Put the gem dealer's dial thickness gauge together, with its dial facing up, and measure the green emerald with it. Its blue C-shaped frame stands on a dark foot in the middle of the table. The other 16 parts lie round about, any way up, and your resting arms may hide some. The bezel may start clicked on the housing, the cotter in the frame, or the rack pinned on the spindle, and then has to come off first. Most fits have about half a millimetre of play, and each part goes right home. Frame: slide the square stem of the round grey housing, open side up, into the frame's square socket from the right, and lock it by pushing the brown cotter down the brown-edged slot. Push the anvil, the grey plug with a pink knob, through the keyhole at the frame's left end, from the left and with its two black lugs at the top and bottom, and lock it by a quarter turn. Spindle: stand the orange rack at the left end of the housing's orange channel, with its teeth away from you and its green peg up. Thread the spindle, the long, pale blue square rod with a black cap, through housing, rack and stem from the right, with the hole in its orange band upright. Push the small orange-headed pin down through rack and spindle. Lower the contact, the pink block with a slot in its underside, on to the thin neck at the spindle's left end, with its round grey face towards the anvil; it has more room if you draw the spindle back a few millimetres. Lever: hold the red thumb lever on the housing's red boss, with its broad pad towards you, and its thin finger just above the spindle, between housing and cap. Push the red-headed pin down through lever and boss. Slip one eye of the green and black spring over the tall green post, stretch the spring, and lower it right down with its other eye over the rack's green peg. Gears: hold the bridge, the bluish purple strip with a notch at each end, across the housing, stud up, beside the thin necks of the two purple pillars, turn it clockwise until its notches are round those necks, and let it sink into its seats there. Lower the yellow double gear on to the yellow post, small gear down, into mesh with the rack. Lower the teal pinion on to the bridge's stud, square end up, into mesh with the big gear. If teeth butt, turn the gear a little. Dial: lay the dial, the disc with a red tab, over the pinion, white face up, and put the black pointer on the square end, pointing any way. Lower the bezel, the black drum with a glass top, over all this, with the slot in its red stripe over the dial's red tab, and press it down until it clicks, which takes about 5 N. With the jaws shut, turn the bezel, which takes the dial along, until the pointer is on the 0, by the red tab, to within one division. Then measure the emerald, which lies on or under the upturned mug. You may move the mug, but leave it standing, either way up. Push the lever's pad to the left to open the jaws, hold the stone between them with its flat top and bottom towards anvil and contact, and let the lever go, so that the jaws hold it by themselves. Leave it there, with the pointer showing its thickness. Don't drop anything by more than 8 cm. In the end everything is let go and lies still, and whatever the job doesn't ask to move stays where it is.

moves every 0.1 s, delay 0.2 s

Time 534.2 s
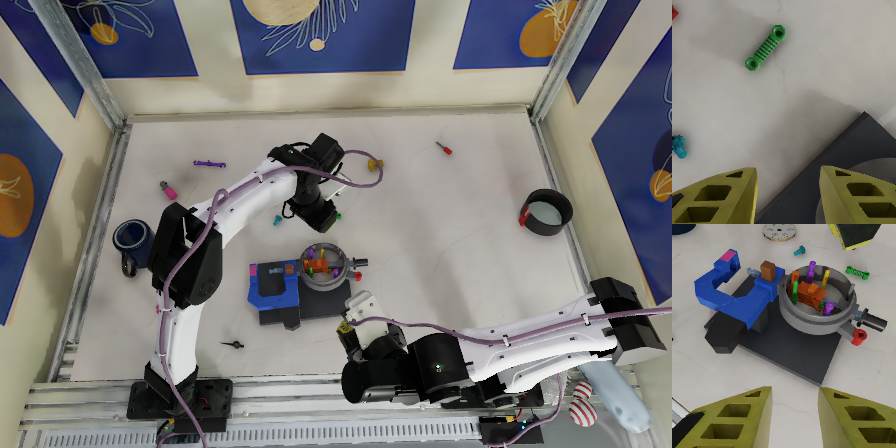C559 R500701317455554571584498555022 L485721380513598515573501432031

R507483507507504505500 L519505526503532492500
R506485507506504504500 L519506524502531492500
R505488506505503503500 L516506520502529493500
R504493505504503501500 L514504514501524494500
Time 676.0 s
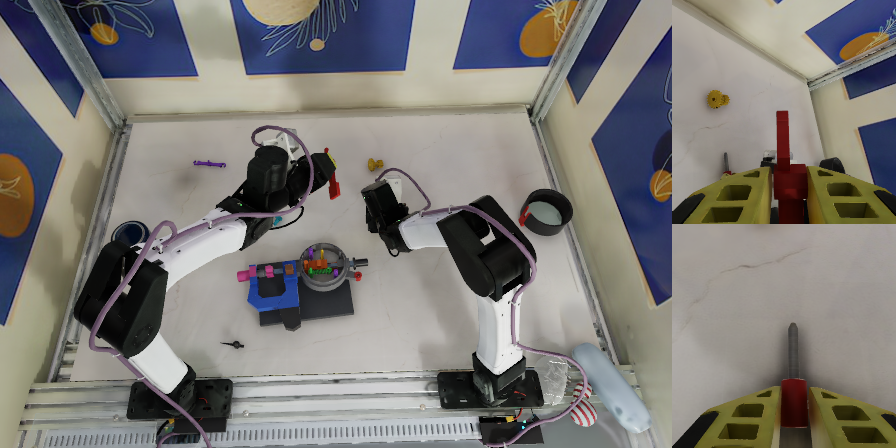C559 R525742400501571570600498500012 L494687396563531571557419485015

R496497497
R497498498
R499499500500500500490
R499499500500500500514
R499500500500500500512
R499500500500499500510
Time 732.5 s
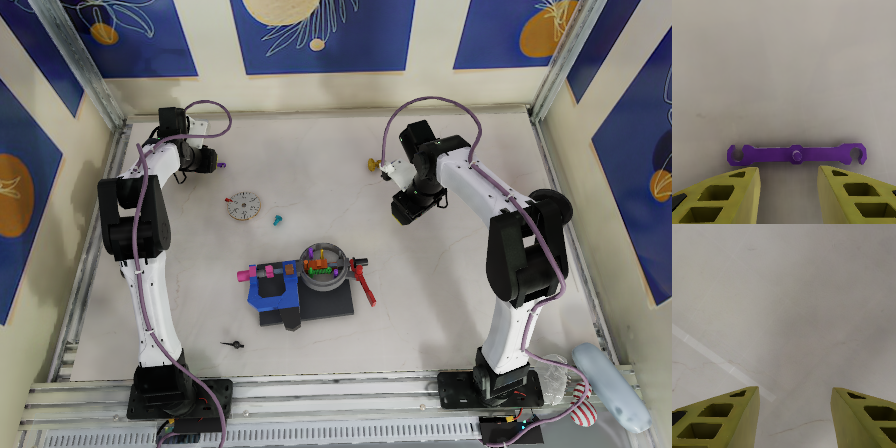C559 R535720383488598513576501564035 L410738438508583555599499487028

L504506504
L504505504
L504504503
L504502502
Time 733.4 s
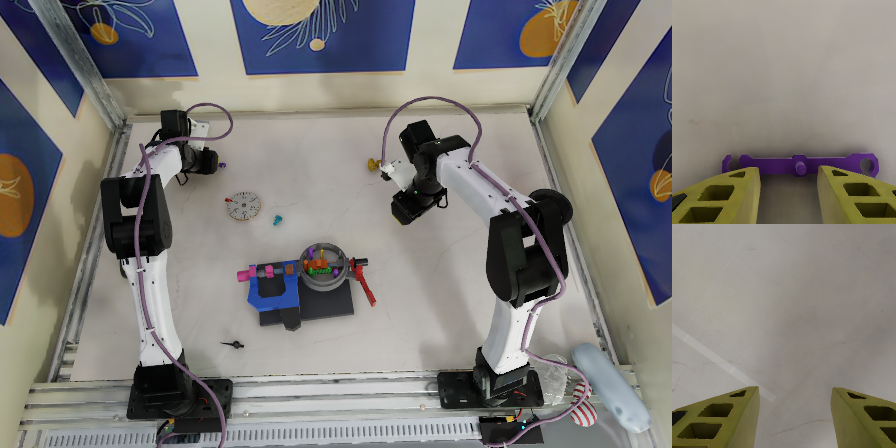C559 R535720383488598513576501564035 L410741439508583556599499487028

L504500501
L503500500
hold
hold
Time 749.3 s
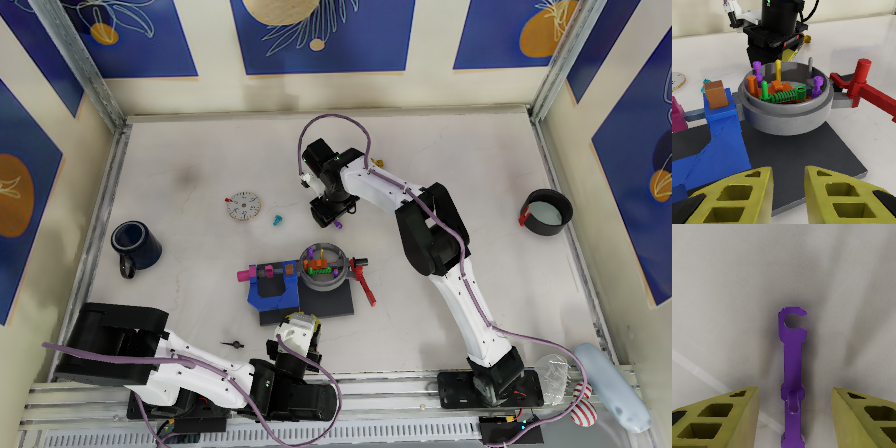C559 R491743396486598516576500565035 L481717326525524594597500474015

R499500500500500500465
R499500500500500500465
R500500500500500500486
R500500500500500500490
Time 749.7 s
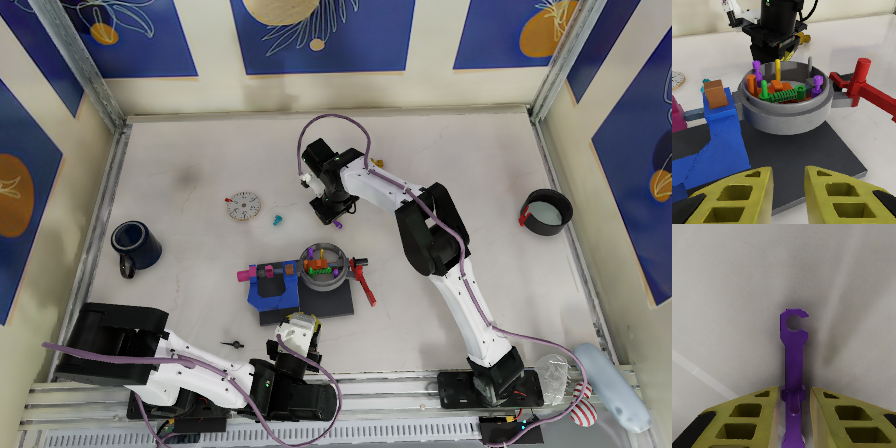C559 R491743396486598516576500566013 L481717326525524594597500474015

R500500499500500500490
R500500500500500500490
R500483497
R500466495500499500490
R499449482500495500490
R498432470500491501490
R498423456501487502490
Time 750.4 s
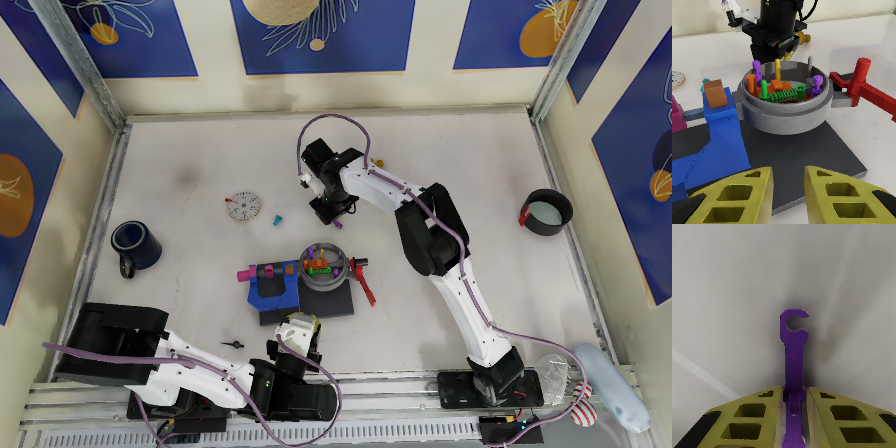C559 R491742395486598515575500566011 L481717326525525594597500474015

R500430465502490503490
R502435458501489503490
R504449457500489502490
R507458450498488500490
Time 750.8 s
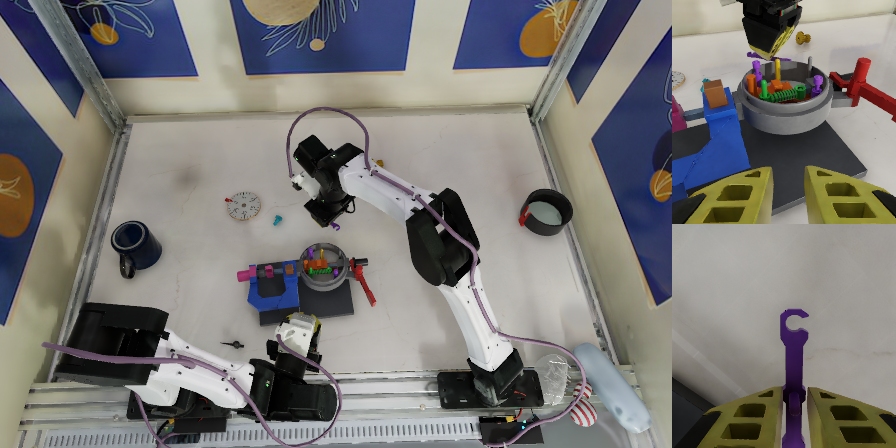C559 R488728386484598515567500574011 L481717326525525594597500474015

R505457449499487501490
R503461465500491503490
R504465465500491503490
R505470466500491503490
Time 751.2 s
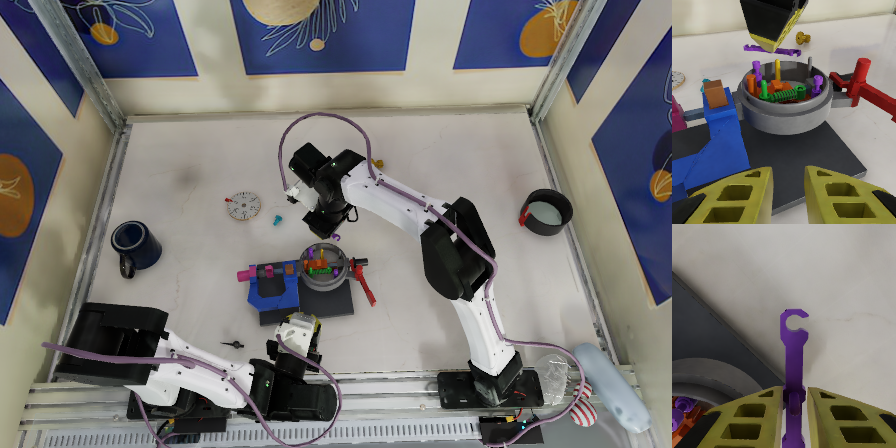C559 R488720373484598512558500581011 L481717326525525594597500474015

R506473462499490502490
R503470465500491504490
R502471474501493504490
R504478481501495504490
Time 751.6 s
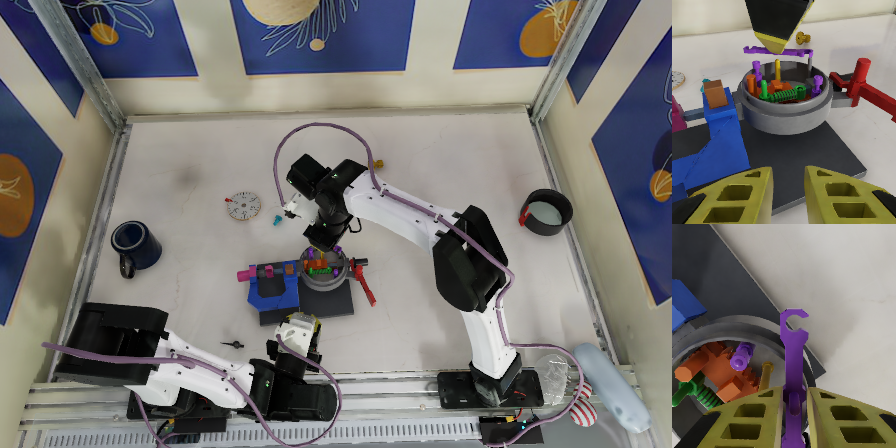C559 R488718364484598509550500587011 L481717326525525594597500474015

R504485486501497503490
R505489487500497503490
R502487490501498504490
R501488489501497504490
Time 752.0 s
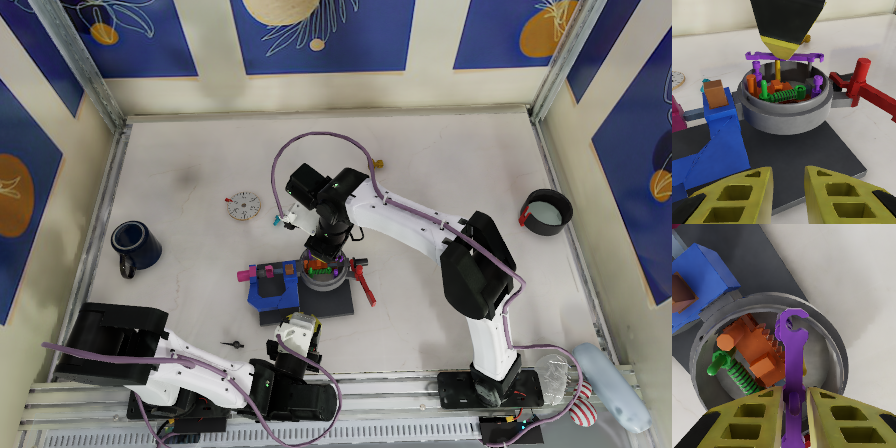C559 R489717358484598507546501589011 L481717326525525594597500474015

R501490488500497504490
R501493487500497503490
R502494487499497503490
R502493487499497502490
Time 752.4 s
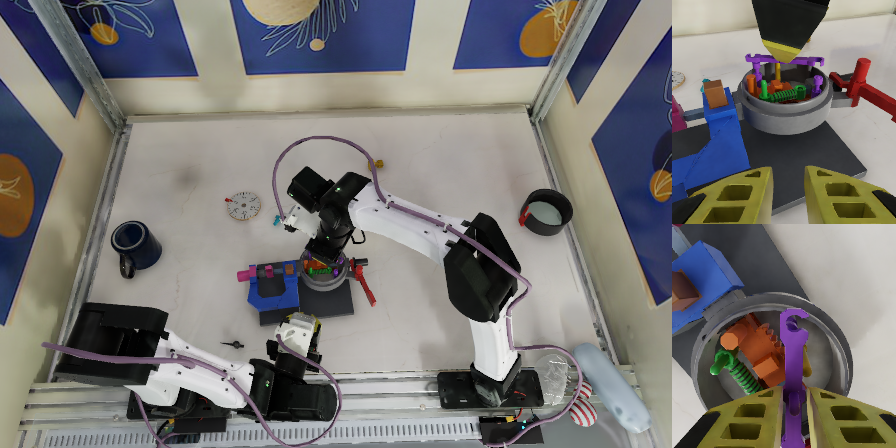C559 R488718358482598509545500589011 L481717326525525594597500474015

R502493487498498501490
R502493487498498501490
R503493488498498501490
R504493489
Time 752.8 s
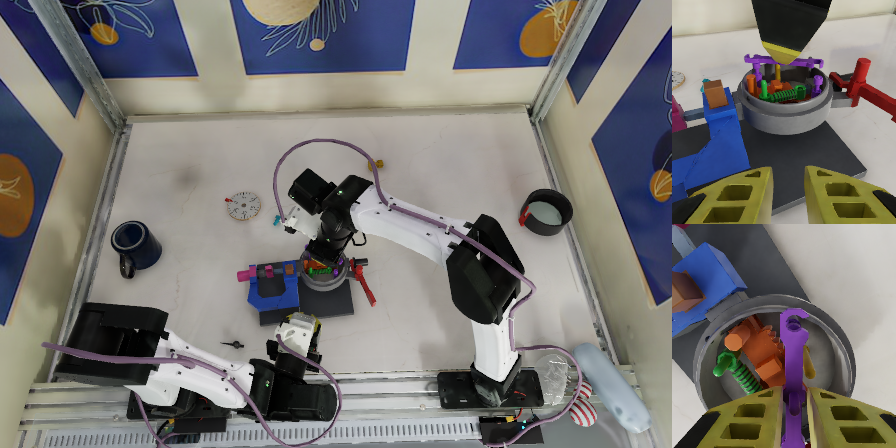C559 R488718357480598510544500590011 L481717326525525594597500474015

R504493489
R503492490
R503492493
R503492497
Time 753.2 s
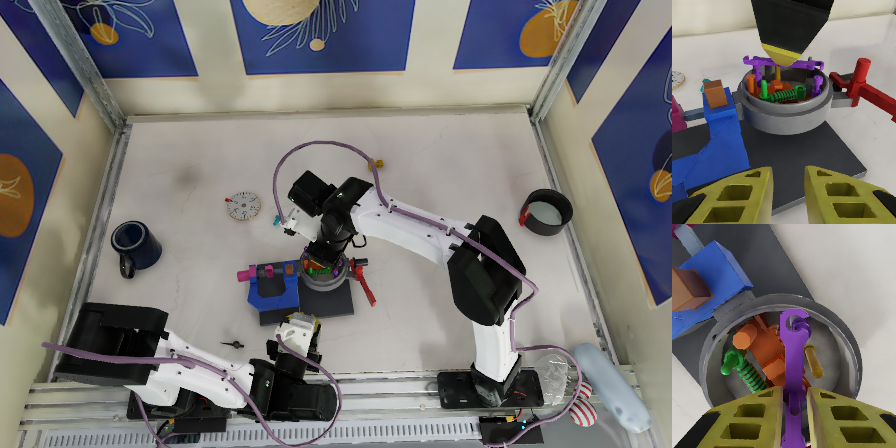C559 R488718356480597510543500590011 L481717326525525594597500474015

R503492501
R502493503
R501494504
R500497504
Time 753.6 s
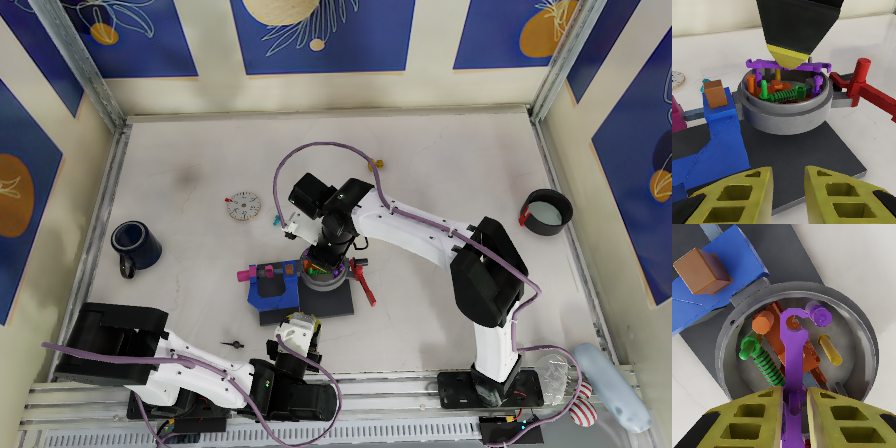C559 R488717354480598507542502591011 L481717326525525594597500474015

R500499504
R500500504
R500500504
R499500503
R499500502
R499500502
R499500502
R500500502
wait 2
R498503503501498500490
R497506504501497500490
R495508505502495500490
R495509506502496500490
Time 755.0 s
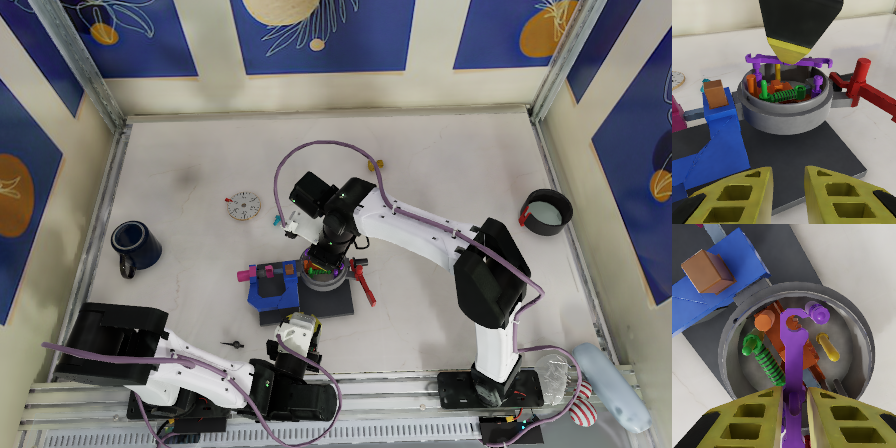C559 R489716354479597507541502591011 L481717326525525594597500474015

R496512505501499500490
R497514504500501500490
R498518503500503499490
R499519502499504499490
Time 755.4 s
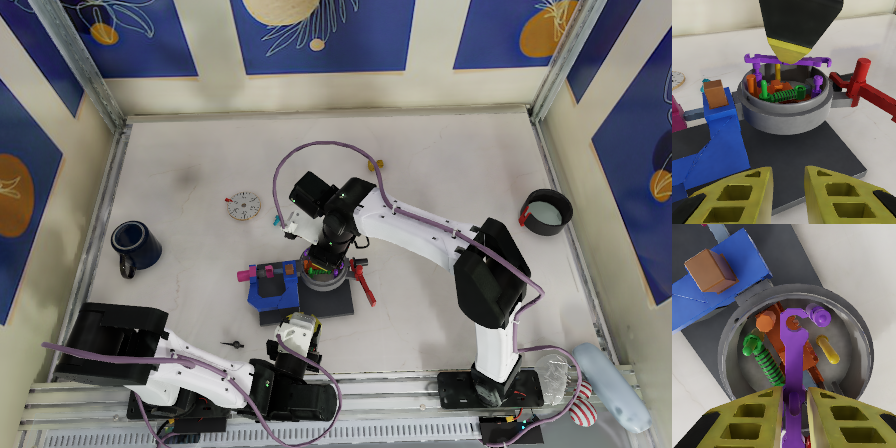C559 R488716354478597508539501592011 L481717326525525594597500474015

R499518502499503499490
R498515502499503499490
R498514502499503499490
R498514502499503499490
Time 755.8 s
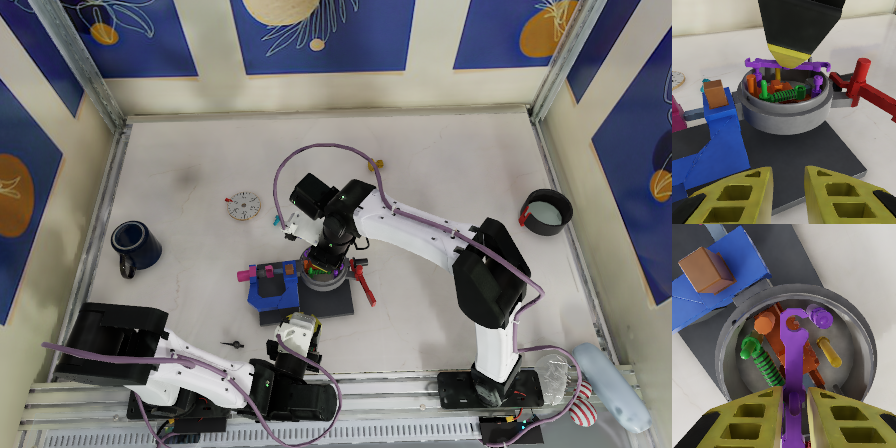C559 R488717354478597508539501592011 L481717326525525594597500474015

R498514502499503499490
R499513502
R500511501
R500506501
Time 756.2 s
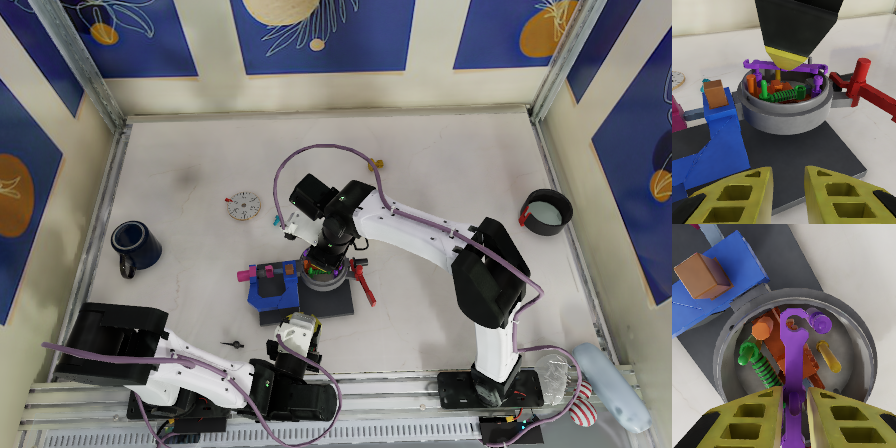C559 R488719354478597508540501591011 L481717326525525594597500474015

hold
hold
hold
hold
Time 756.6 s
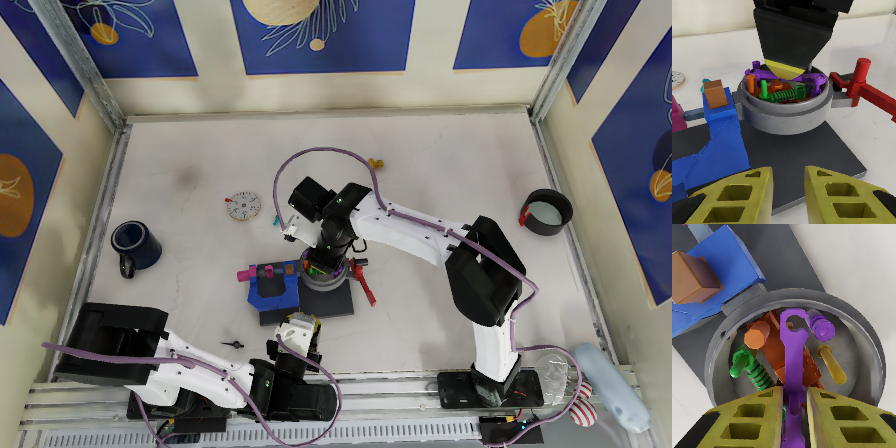C559 R488721354479598508542502591011 L481717326525525594597500474015

R500500500
R500501500500501500490
hold
R501502500
R501502500
R501503500500501499490
R501502500
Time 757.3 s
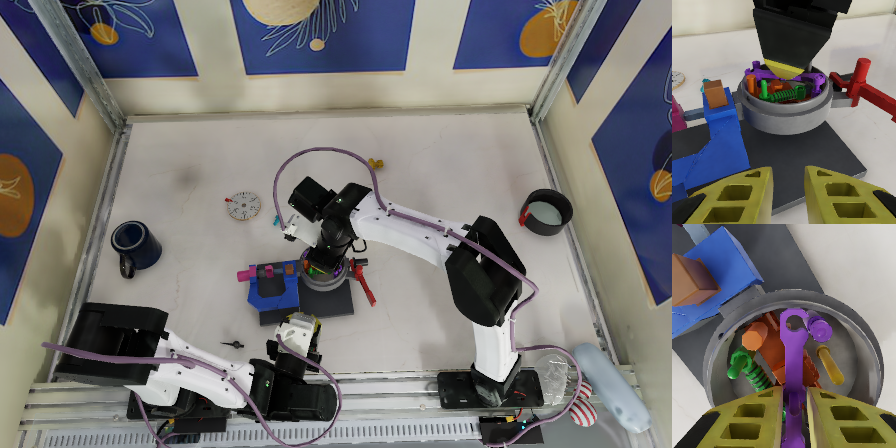C559 R488721355479597508542501591011 L481717326525525594597500474015

hold
hold
hold
R500501500499504500490
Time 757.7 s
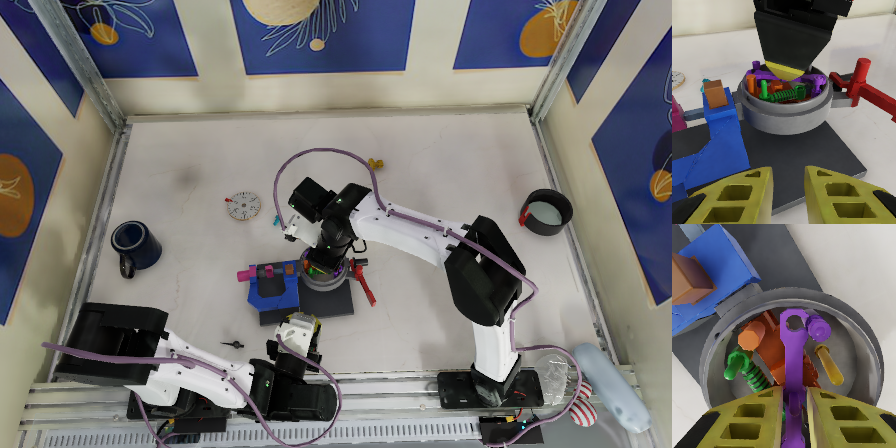C559 R488721355480598508543501590011 L481717326525525594597500474015

R500502500499508501490
R500502500499508500490
R500501499500508500490
R501500500500507500490
R501500500500507500490
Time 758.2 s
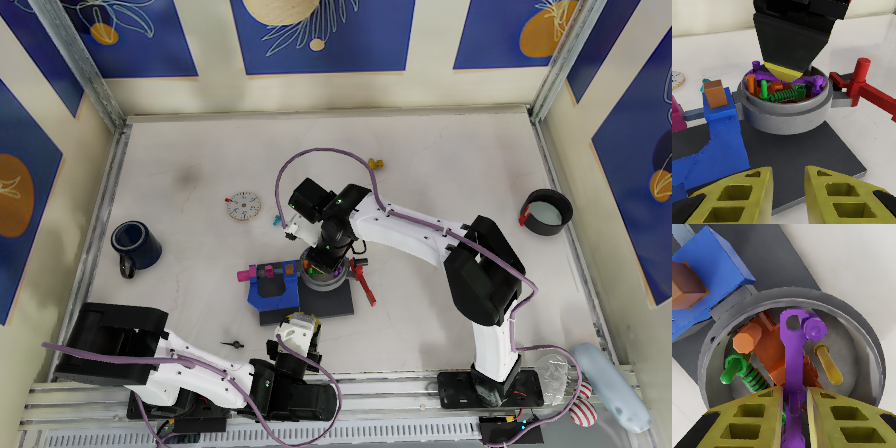C559 R488722355480598509548502588011 L481717326525525594596500474015

R500500500500506500490
R501500500501506500490
R501499500501505500490
R501500500501505500490
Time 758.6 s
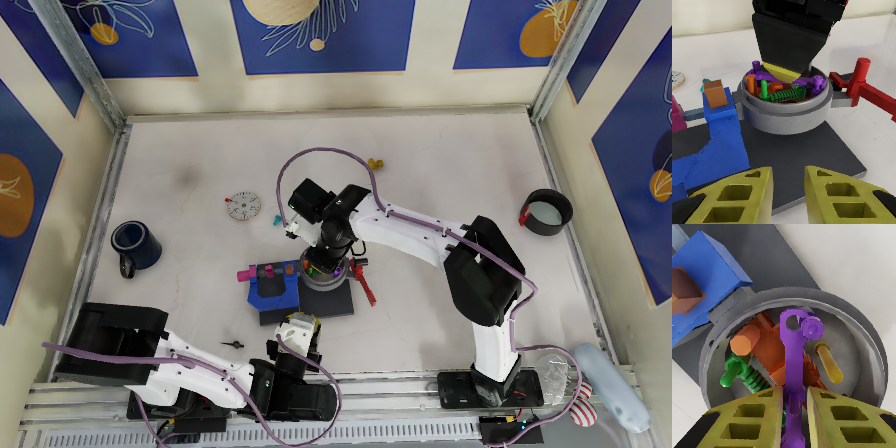C559 R488722355480598509552503586011 L481717326525525594596500474015

R501500501501505500490
R501500501501505500490
R501499500501501499490
R501499499501498499490
R501499500501497499490
R501498500501496499490
R500498500501498499490
R500497500501499499490
R500498501501502499490
R500498501501504499490
R500498500500505499490
R500498500500506499490
R500499500500505499490
R500499500500505499490
R500498500500505499490
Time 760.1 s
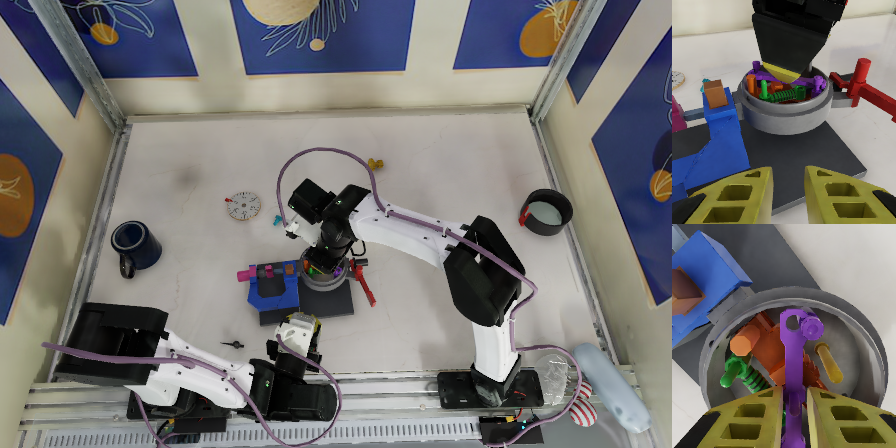C559 R488722355480598509552503585011 L481717326525525594596500474015

R500498500500505499490
R500498500501505499490
R500499500501501499490
R500499500501497499490
R500498500500495500490
R500498500500493500490
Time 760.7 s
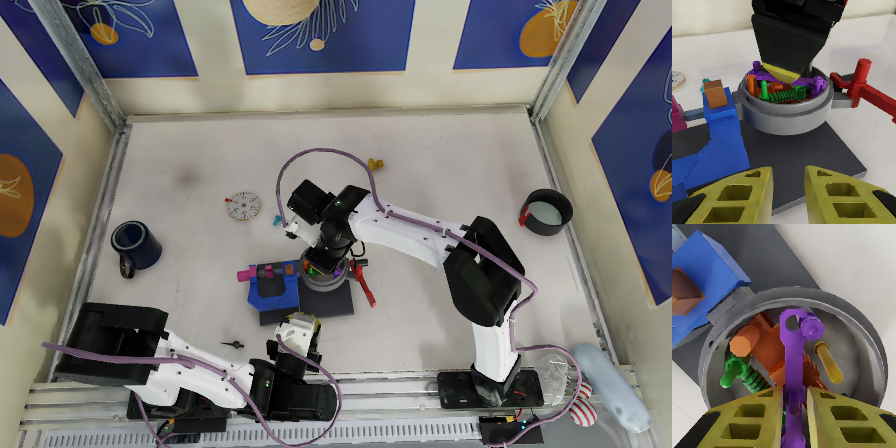C559 R488722355481598509553502585011 L481717326525525594596500474015

R500498500501494500490
R500497500500494500490
R499497500500495500490
R500497500500495500490
R499497499500495500490
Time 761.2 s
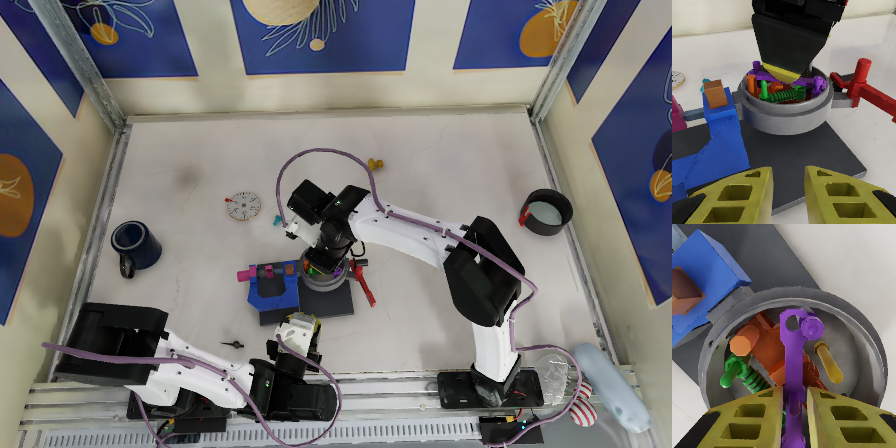C559 R488722355481598509553502585011 L481717326525525594596500474015

R499497499500495500490
R499497499500496500490
R499497500
R499497500
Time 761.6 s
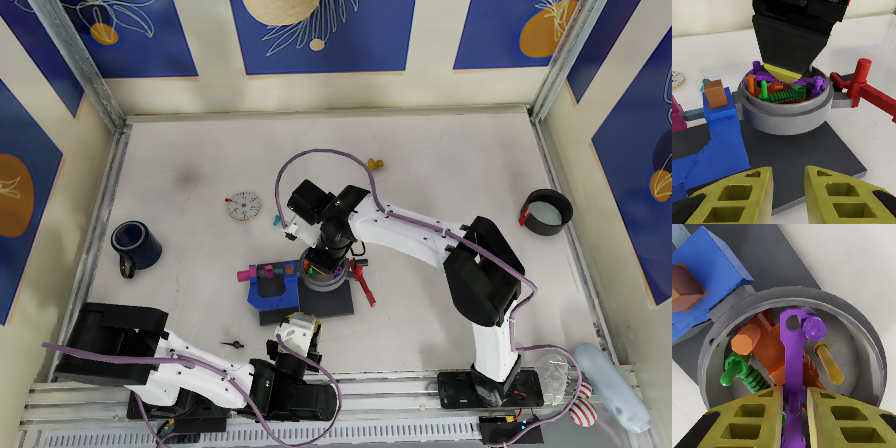C559 R488722355481598509550501587011 L481717326525525594596500474015

R499497500
R499497500
R499498500
hold
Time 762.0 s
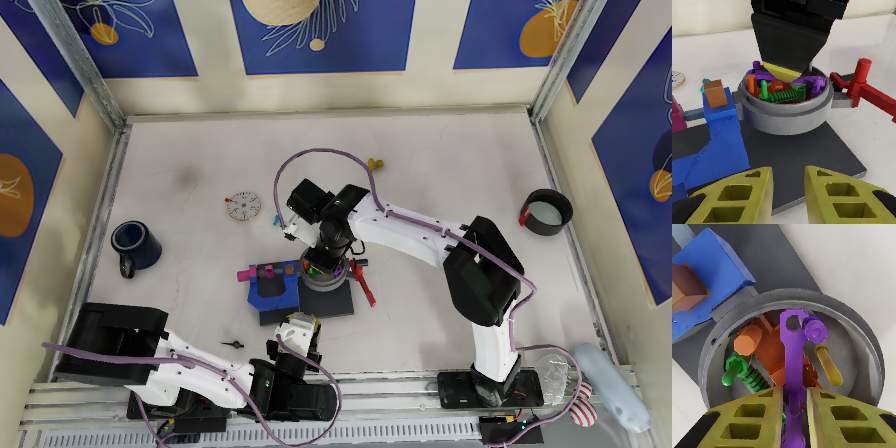C559 R488722355481598509548501588011 L481717326525525594596500474015

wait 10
R500499500500502500490
R500500500500504501490
R500500500500506501490
R501500500500507500490
R502501500500507500490
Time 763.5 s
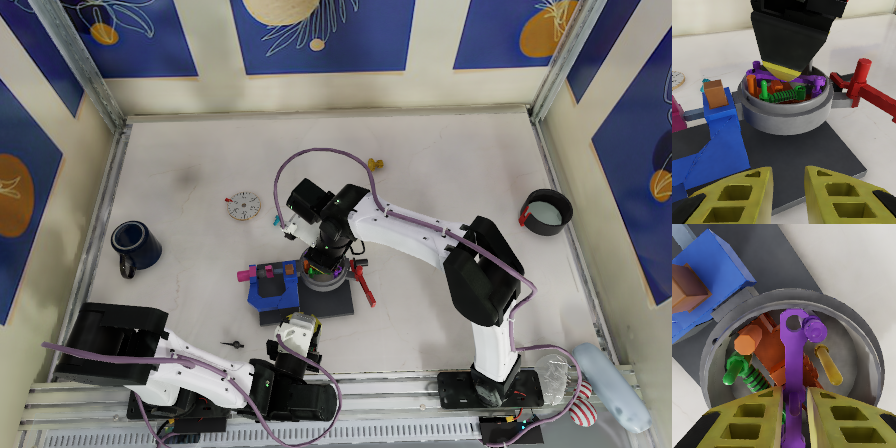C559 R488721355481598509549501587011 L481717326525525594596500474015

R502500500500508500490
R502500500500507500490
R502501500500507499490
R502501500501505499490
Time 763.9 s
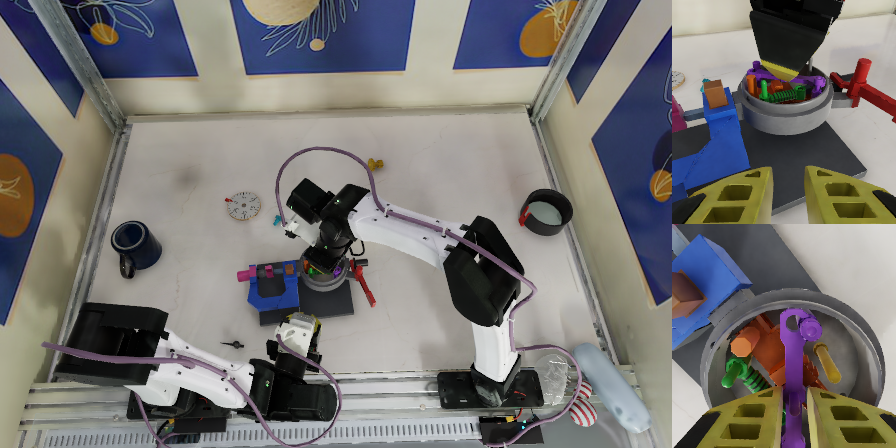C559 R488721355481598509553502585011 L481717326525525594596500474015

R502500500501504499490
hold
hold
hold
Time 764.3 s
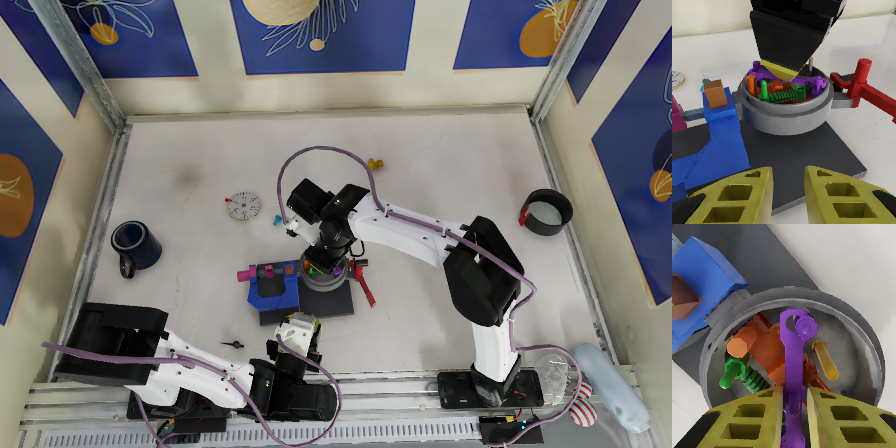C559 R488721355481598509556503582011 L481717326525525594596500474015

hold
hold
hold
hold
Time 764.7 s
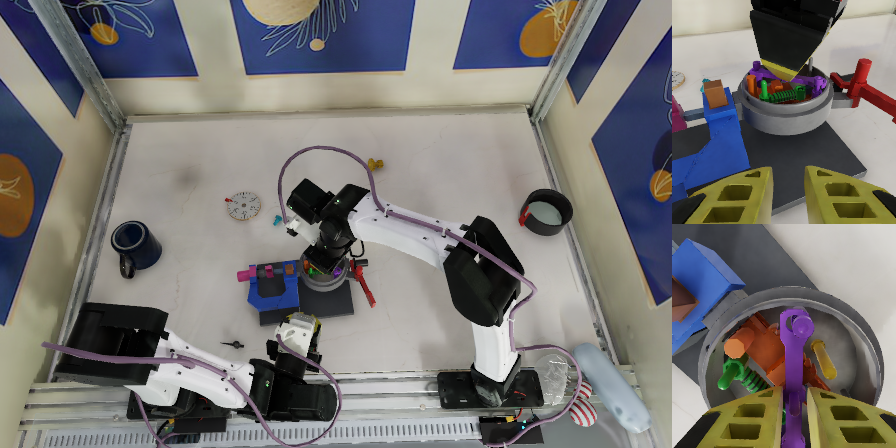C559 R488721355482598510558503581011 L481717326525525594596500474015

hold
hold
hold
R500500499500503501490
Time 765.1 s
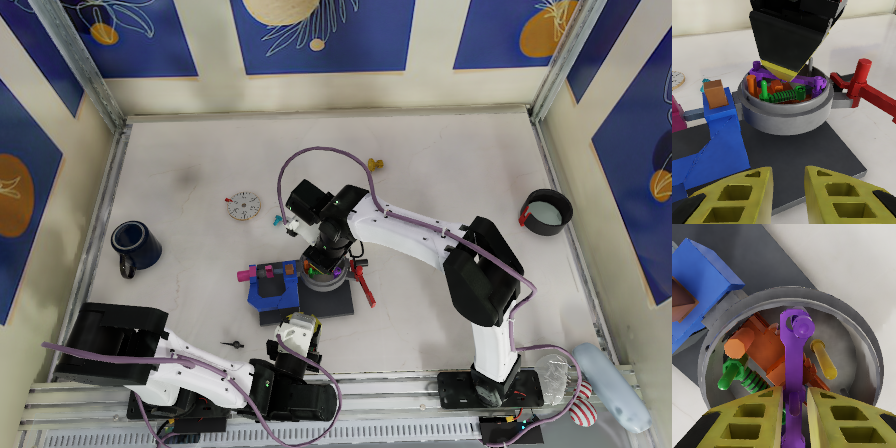C559 R488721355482598510558502581011 L481717326525525594596500474015

R500501499500506501490
R500501499500508501490
R500500499500509501490
R501500499499509501490
R501500500499509501490
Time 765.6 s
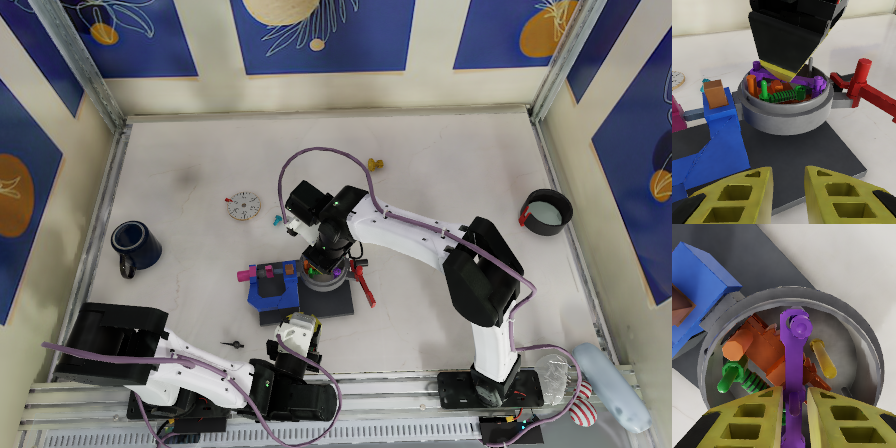C559 R488722355483598511562502579011 L481717326525525594596500474015

R501500500500508501490
R501500500500508500490
R501500499500505500490
R501500500500503500490
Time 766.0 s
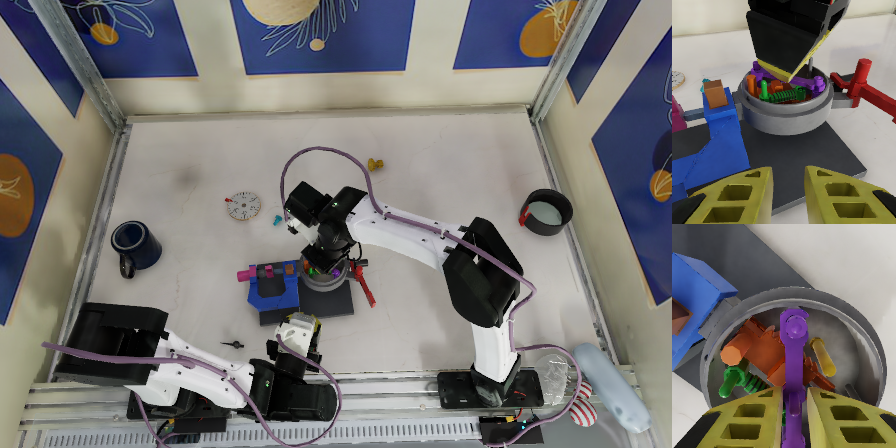C559 R488722354483598512567503574011 L481717326525525594596500474015

hold
hold
hold
hold
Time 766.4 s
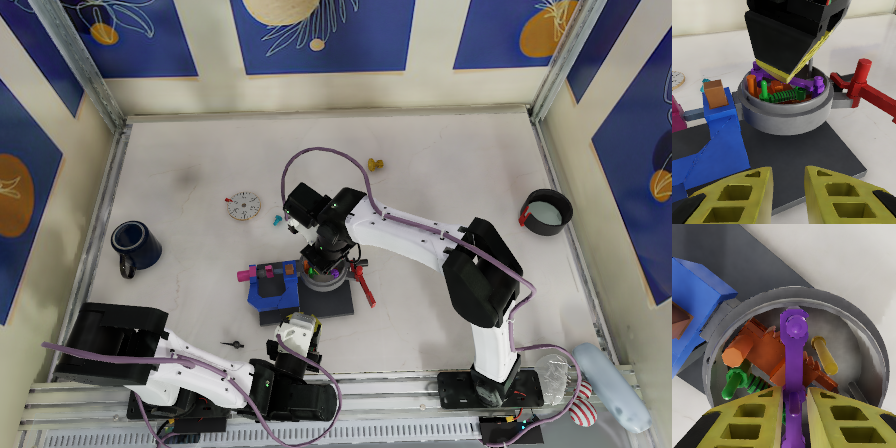C559 R488722354483598512570503572011 L481717326525525594596500474015

hold
R501501500
hold
R500501501
hold
R500502501
R500502501
R500502500
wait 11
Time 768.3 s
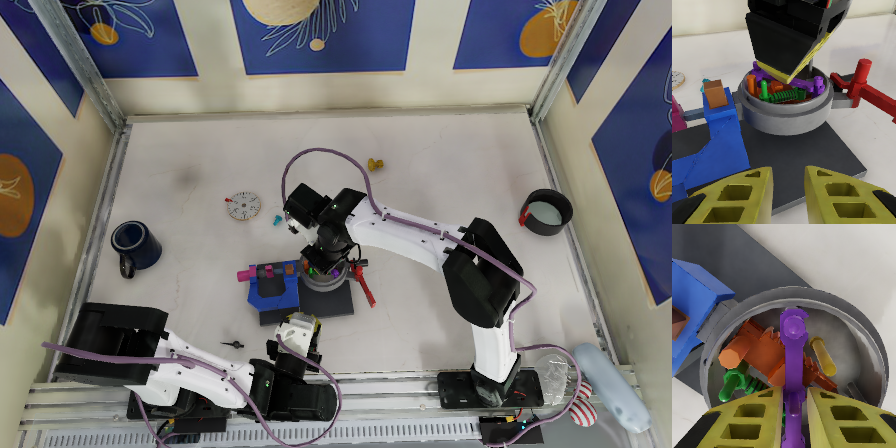C559 R488722354484598513570503571011 L481717326525525594596500474015

hold
R500502500500499500490
R500502500500497500490
R500502500499497499490
R500502500499497499490
R500502500499499499490
R501502500499501499490
R500502500499502499490
R500503500499503499490
R500503500499501499490
R500503500499499499490
R500503500
R500502500
R500503500
R500502500
R500502500
R500502500
R500502500
R500502500
R500502500
R499502500
R499502500
R500502499
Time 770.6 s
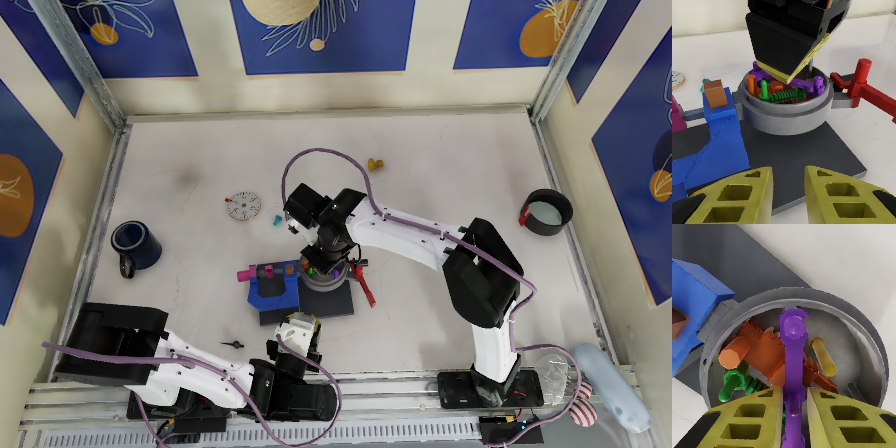C559 R488722354483598513570503571011 L481717326525525594596500474015

R500502500
R500502500
R500501500
R500500500
R500500500500500500505
hold
R500500500501500500508
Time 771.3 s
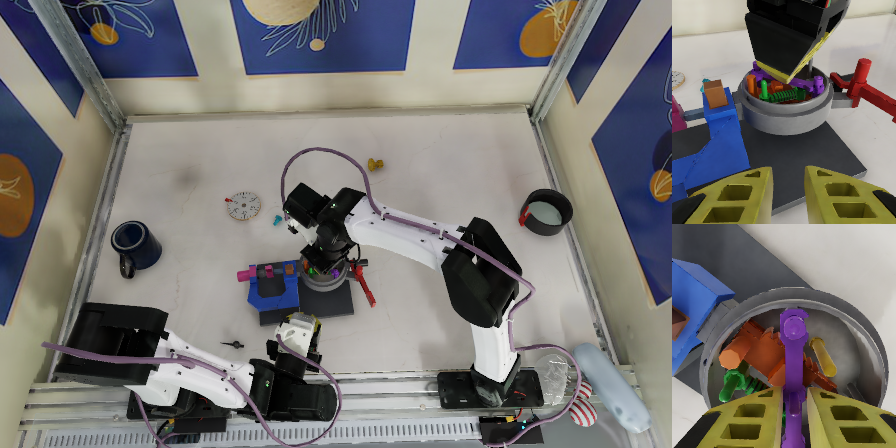C559 R488722354484598512570502572011 L481717326525525594596500474015

hold
hold
hold
hold
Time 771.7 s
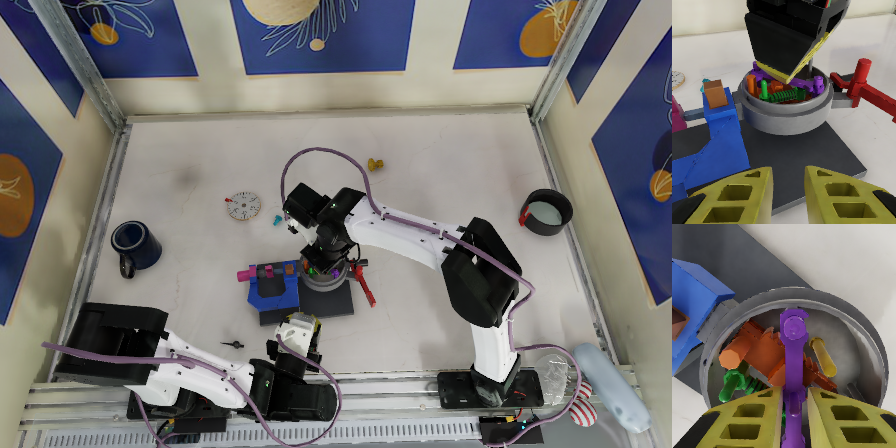C559 R488722354484598512570502572012 L481717326525525594596500474015

R500500500500500500514
hold
R500499500500500501495
R500497500500500501487
R501498501501500500493
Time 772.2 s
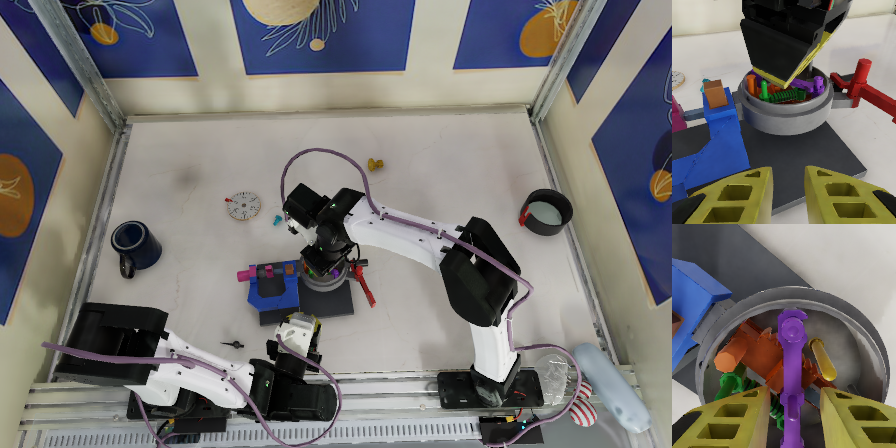C559 R488723354484598512570503572022 L481717326525525594596500474015

R501498501
R501498501
R501498501
R501498501
R501498501
R501498501
R501498501
R501498501
R501498501
R501498501
R501498501
R501498501
R501498501
R501498501
R501498501
R501498501
hold
